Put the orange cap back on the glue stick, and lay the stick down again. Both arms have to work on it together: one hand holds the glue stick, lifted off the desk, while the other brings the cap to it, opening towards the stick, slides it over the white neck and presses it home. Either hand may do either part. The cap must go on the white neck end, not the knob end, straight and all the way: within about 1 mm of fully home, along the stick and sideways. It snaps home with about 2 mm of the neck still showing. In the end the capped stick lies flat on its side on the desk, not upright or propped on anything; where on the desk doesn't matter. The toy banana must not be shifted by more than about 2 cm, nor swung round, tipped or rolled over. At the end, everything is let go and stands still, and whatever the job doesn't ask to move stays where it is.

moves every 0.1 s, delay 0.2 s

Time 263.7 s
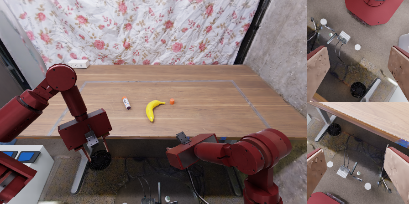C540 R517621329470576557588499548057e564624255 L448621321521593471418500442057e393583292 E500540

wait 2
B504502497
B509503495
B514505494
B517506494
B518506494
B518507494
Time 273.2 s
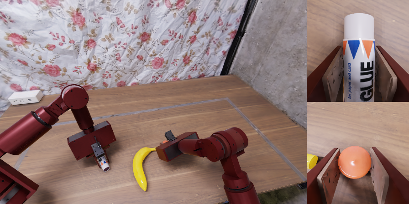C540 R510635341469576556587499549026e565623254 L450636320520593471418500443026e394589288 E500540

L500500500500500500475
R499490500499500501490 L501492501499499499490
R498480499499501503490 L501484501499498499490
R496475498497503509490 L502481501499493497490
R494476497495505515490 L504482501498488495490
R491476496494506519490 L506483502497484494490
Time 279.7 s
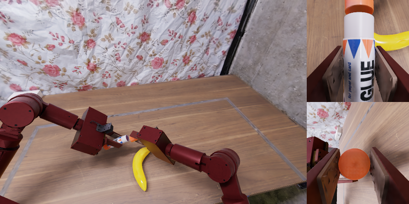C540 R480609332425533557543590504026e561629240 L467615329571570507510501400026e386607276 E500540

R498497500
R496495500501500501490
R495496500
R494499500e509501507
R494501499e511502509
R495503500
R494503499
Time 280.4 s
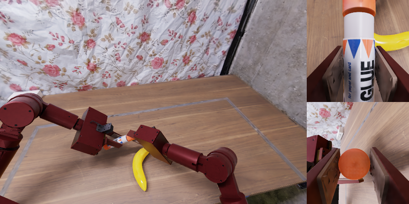C540 R477608332424532557542591505026e561629242 L468614329571570507510500400026e386607276 E500540

R493503499
R493503500e505500504
R494503500e506500506
R495503500
R495503499
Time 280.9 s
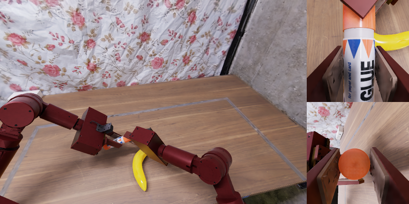C540 R474609332425532557542591505026e562629243 L467615330571570508510500401026e386607276 E500540

R495502499
R496502499
R497501499e504500504
Re505500504
hold
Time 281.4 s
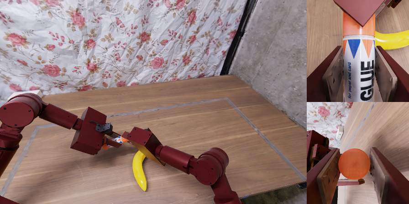C540 R472610332425532558542591505026e563629243 L467615330571570508511500401026e386607276 E500540

hold
hold
R500500500500501500526
R500500500500501500526
R499500499500500500515
hold
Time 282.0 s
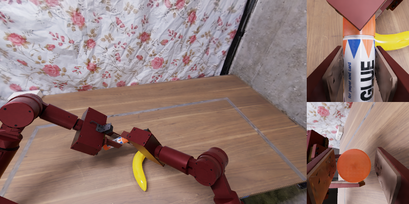C540 R472610332425532558542591505045e564629244 L467615329571570507510500401026e386607276 E500540

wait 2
R512494500
R524489500
R532486497 L491505499
R535485492 L482509498
R531488489 L474515497498500510490
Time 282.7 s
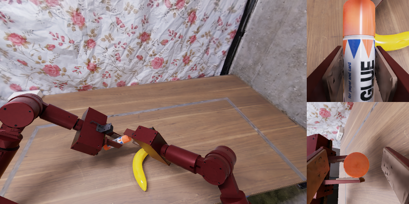C540 R478607331425532558542591505052e566629245 L467615329571570507510500400026e385607276 E500540

R525490488 L471519495497500519490
R519493489 L473521496498500523490
R515495490 L475524497498500524490
R512496491 L482523498499500518490
R510496492 L489521498499500513490
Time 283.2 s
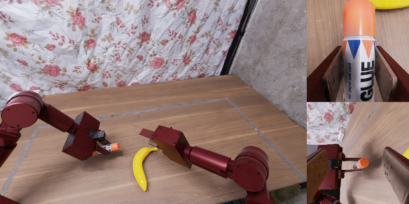C540 R492601325425532558542591505052e573631244 L454625327550587505509500400026e382604277 E500540

R505498495 L494518499499500506490
R502500499 L497514500
L498511499
Re495500497 L499509499
Re495500497 L500507500
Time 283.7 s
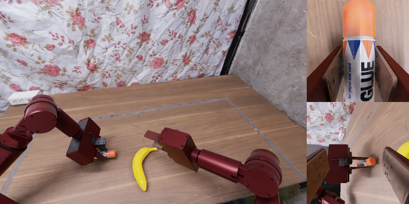C540 R495600323425532558542591505052e575632243 L449634327536593504509500400026e384603278 E500540

L500506500
L500503500
hold
hold
hold
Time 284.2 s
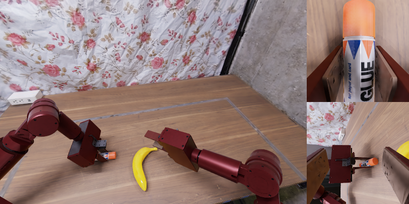C540 R495600323425532558542591504052e574632242 L449636327536593504509500400026e383604277 E500540

L500501500500500500523
L500501500500500500523
L500500500500500500512
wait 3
L497489500
L496479499
L495472500
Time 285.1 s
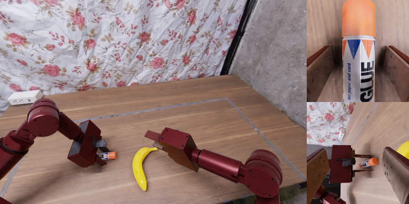C540 R495600323425532558542591504052e574632242 L449637327536593504509500400049e383605277 E500540

L494469500
L494470500
L495473500
L495477500
L496479500
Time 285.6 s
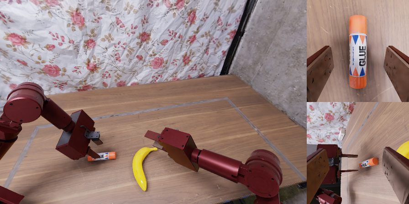C540 R495600323425532558542591504052e574632242 L446622326536593503509500400049e383598281 E500540

L498488500
L499496500
hold
hold
hold
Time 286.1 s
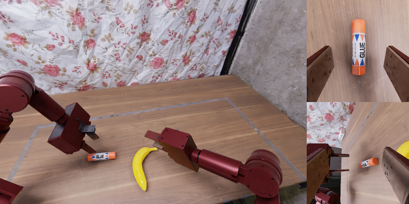C540 R495600323425532558542591504052e574632242 L444615326536593504509501400049e383594284 E500540

hold
hold
hold
hold
hold
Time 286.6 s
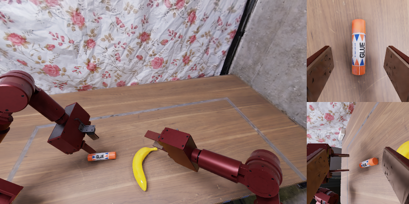C540 R495600323425532558542591504052e574632242 L444615326536593504509501400049e383594284 E500540

hold
hold
hold
hold
hold
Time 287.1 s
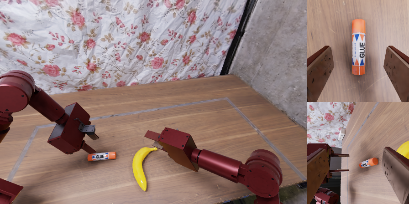C540 R495600323425532558542591504052e574632242 L444615326536593504509500400049e383594284 E500540

done
